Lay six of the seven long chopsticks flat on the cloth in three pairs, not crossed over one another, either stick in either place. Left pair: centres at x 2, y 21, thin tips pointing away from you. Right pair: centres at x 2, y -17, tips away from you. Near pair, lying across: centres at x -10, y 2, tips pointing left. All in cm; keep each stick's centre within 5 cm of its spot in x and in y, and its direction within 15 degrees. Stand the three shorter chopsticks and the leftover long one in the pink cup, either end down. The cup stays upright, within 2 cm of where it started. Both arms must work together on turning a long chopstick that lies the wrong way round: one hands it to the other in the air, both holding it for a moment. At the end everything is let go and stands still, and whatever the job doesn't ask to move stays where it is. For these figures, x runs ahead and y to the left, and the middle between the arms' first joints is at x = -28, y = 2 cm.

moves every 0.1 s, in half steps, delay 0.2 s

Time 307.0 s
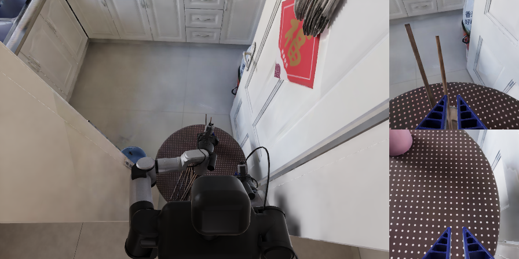C567 R558803314494574567600500509016e586751209 L520783372524550583596501472013e442733299

L496466470
L502488489
hold
hold
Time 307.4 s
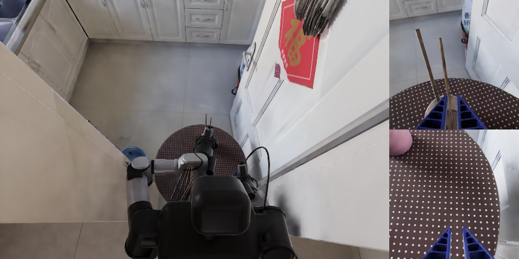C567 R558803314494574567600500509016e586751209 L519777366524550583596500472013e438732299

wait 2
L500498498500498498500e502506498
L502496489497498497500e501520487
L503494475493498497500e503538475
L495492468489494494500e504554460
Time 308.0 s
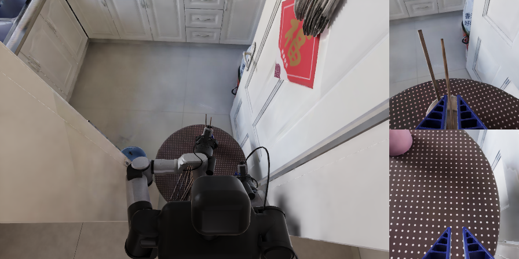C567 R558803314494574567600500509016e586751209 L518776365524550583596500473013e438734297

L479490468486488493500e505564448
L453492471484484493500e504570434
L427498473482480494500e504572422
L394508472479474496500e504568413
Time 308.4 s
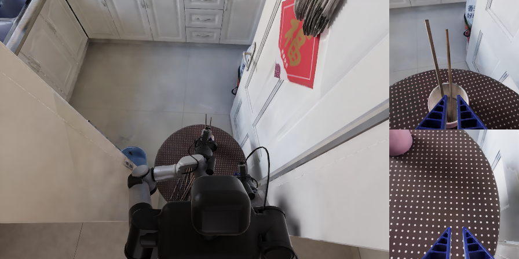C567 R558803314494574567600500509016e586751209 L514774359520557580598496479013e439745287

L370522464475470499500e507562407
L356534457474468502500e508552404
L351544444474470502500e507542407
L357548434474472503500e506532411
